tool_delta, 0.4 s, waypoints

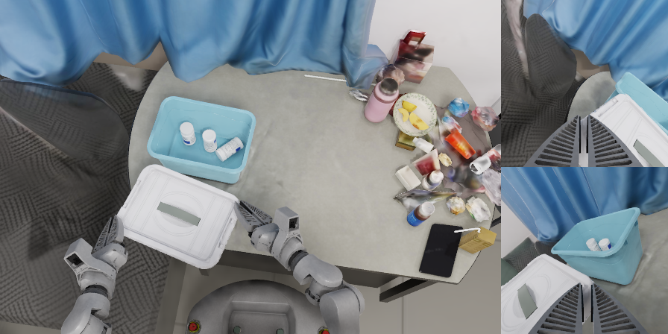R -9 1179 394, -58 42 70, 79 49 37, 12. L -349 1169 345, -6 52 85, 82 -47 34, 9. Camera 1375, 2 92 40, 100 -2 0

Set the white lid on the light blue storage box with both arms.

R566495524510496498495 L522555515501500496497
